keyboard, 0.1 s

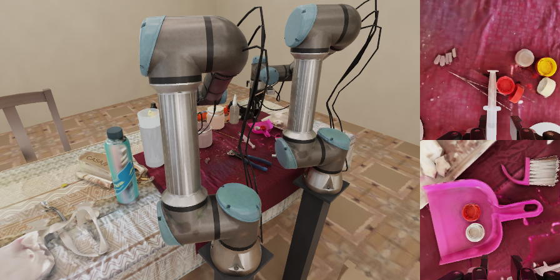R 239 593 1250, 0 100 0, -3 0 -100, 30. L -139 598 984, 0 100 1, -71 1 -70, 31. Camera 688, 0 50 86, 100 0 0

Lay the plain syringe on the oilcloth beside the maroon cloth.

R> x1 L> r1
